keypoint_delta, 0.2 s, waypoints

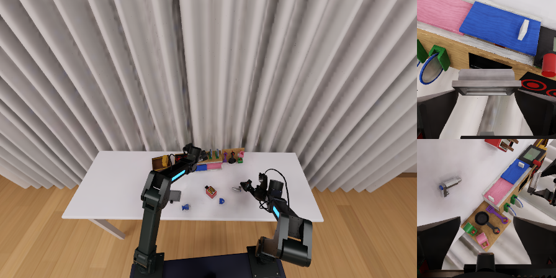R 202 866 438, -53 55 64, -66 -74 9, 74. L -80 875 650, 6 68 74, -93 30 -20, 74. Camera 1016, 0 73 68, 100 0 0

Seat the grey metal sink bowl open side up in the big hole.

R518500491518496514500499504 L508506508496485508476511498
